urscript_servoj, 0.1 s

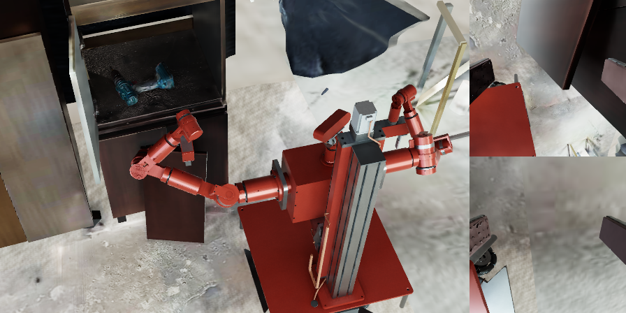R joints 141 -58 -102 -102 51 142 26, 369 -415 -338, 0 -1 -100, -1 -100 1, 94. L joints -34 33 -36 -113 -127 128 -158, 315 471 -39, 28 -4 -96, 96 -8 28, 94. Torso joints 120. Base. Head 33 13. Camera -1423 728 2032, 62 -16 -77, -25 -97 0
servoj([2.4580, -1.0063, -1.7742, -1.7723, 0.8912, 2.4745, 0.4548]) # right
rq_move(0) # right
servoj([-0.5990, 0.5676, -0.6359, -1.9648, -2.2252, 2.2410, -2.7650]) # left
rq_move(0) # left
set_torso([0.120])
set_base([0.000, 0.000, 0.0000])
set_head([0.5741, 0.2338])

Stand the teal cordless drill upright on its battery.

set_base([0.002, -0.009, -0.0148])
set_head([0.5721, 0.2338])
